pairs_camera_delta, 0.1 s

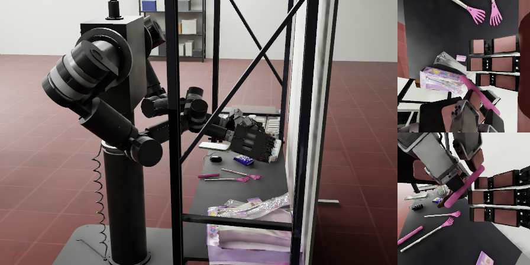R 274 32 1910, 79 -48 39, 45 88 16, 11, tips -20 94 158, -32 115 145, -39 120 108, -37 140 84. L 232 60 1928, 65 5 -76, -49 -74 -47, 8, tips -22 -100 155, -24 -117 137, -40 -122 102, -38 -141 77. Camera 925, 0 -94 -34

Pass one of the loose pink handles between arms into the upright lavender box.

R: position x=+0 y=+0 z=+0 grip=-1 thumb thumb_x=+0 thumb_y=+0 thumb_z=+0 index index_x=+0 index_y=+0 index_z=+0 ring ring_x=+0 ring_y=+1 ring_z=+1 | L: position x=+0 y=+0 z=+0 rotation rx=+0.0 ry=-0.1 rz=+0.0 grip=+13 thumb thumb_x=-1 thumb_y=+0 thumb_z=-1 index index_x=-3 index_y=-5 index_z=+5 middle middle_x=-1 middle_y=-13 middle_z=+10 ring ring_x=-1 ring_y=-13 ring_z=+10
